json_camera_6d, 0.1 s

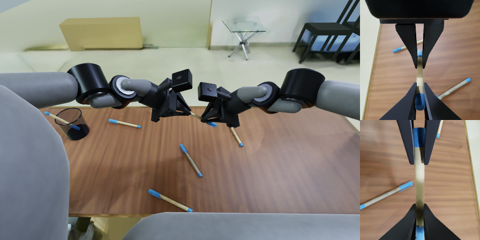R 74 -4 528, -64 37 67, 1 -87 49, 8. L 18 -24 493, 77 32 55, -2 87 -49, 8. Base. Camera 538, 0 -70 -72
{"right": {"position": [0.074, -0.004, 0.528], "rotation": [-0.766, -0.321, -0.558, 0.009, -0.872, 0.490], "gripper": 0.008}, "left": {"position": [0.018, -0.024, 0.493], "rotation": [0.634, -0.368, -0.680, -0.016, 0.873, -0.488], "gripper": 0.008}, "base": [0.000, 0.000, 0.000]}

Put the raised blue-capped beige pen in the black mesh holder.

{"right": {"position": [0.074, -0.004, 0.528], "rotation": [-0.766, -0.320, -0.558, 0.008, -0.872, 0.490], "gripper": 0.036}, "left": {"position": [0.019, -0.023, 0.494], "rotation": [0.634, -0.368, -0.680, -0.016, 0.873, -0.488], "gripper": 0.000}, "base": [0.000, 0.000, 0.001]}
